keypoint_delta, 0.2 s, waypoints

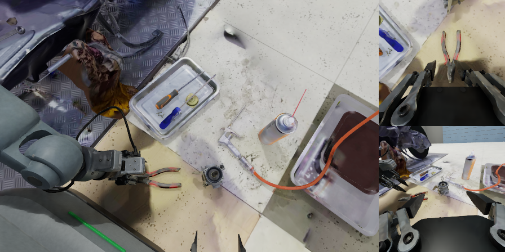R 75 572 -99, 7 42 90, 100 0 -8, 101. L -135 672 62, 40 92 3, 5 1 -100, 45. Camera 750, 1 96 29, 100 -1 0

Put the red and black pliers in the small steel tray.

R500500500500500500500500500 L498498493498500492503500501
